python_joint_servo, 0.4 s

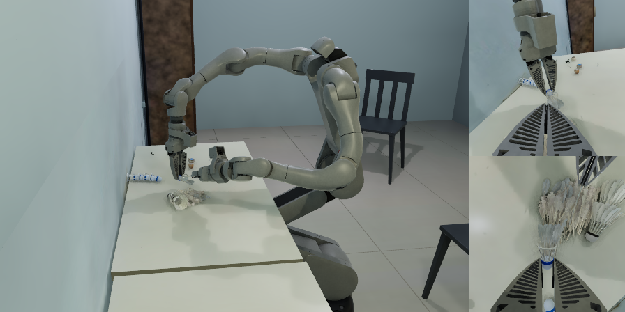R joints 28 -13 -126 -58 23 9 64, 590 -64 57, 1 3 -100, 69 73 3, 20. L joints 76 34 3 -112 -7 14 -53, 524 57 107, 48 -79 -38, -88 -42 -23, 1. Camera 543 1784 816, -10 -93 -34, -99 10 0
right.servo_j([0.482, -0.229, -2.198, -1.020, 0.404, 0.151, 1.117])
right.gripper.move(0.020)
left.servo_j([1.335, 0.591, 0.059, -1.949, -0.117, 0.242, -0.917])
left.gripper.move(0.001)

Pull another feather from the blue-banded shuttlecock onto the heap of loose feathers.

right.servo_j([0.591, -0.478, -2.259, -1.470, 0.366, -0.045, 0.795])
right.gripper.move(0.000)
left.servo_j([1.375, 0.564, 0.073, -1.837, -0.115, 0.092, -0.907])
left.gripper.move(0.000)
